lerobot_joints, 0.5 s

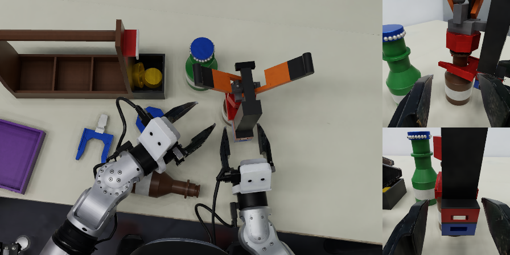R joints -6 -22 41 -6 17 -12 -30, 312 -60 77, 97 22 0, 22 -97 -3, 52. L joints -16 25 -19 -16 -20 16 -18, 320 12 109, 71 -70 -11, -70 -71 0, 43. Camera 80 3 967, 25 3 -97, 11 -99 0
{"right_j1.pos": -6.4, "right_j2.pos": -22.4, "right_j3.pos": 40.5, "right_j4.pos": -6.3, "right_j5.pos": 17.2, "right_j6.pos": -12.0, "right_j7.pos": -29.5, "right_grip.pos": 63, "left_j1.pos": -15.9, "left_j2.pos": 25.0, "left_j3.pos": -19.3, "left_j4.pos": -16.4, "left_j5.pos": -20.4, "left_j6.pos": 16.0, "left_j7.pos": -18.1, "left_grip.pos": 52}

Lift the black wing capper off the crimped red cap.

{"right_j1.pos": -7.3, "right_j2.pos": -22.0, "right_j3.pos": 39.9, "right_j4.pos": -5.3, "right_j5.pos": 17.7, "right_j6.pos": -11.9, "right_j7.pos": -29.4, "right_grip.pos": 0, "left_j1.pos": -15.9, "left_j2.pos": 25.0, "left_j3.pos": -19.3, "left_j4.pos": -16.4, "left_j5.pos": -20.4, "left_j6.pos": 16.1, "left_j7.pos": -18.1, "left_grip.pos": 53}
